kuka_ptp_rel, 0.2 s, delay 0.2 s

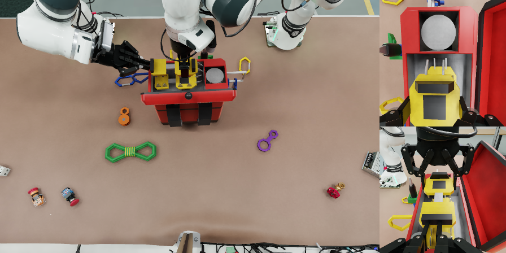R joints 49 -15 -21 -135 65 129 -106, 411 -134 388, -4 85 -53, 100 6 1, 14. L joints -53 20 -1 -78 0 99 -146, 408 -4 373, -1 -1 -100, 100 6 -1, 70. Camera 863 31 1039, -33 -2 -94, -1 100 -2

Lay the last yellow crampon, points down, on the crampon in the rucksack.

R: PTP_REL {A1 0.21, A2 -0.01, A3 -0.25, A4 -0.06, A5 -0.02, A6 0.03, A7 -0.07}
R: GRIP(13.6)
L: PTP_REL {A1 0.08, A2 -0.12, A3 -0.05, A4 -0.17, A5 0.01, A6 0.08, A7 0.02}
L: GRIP(30.5)
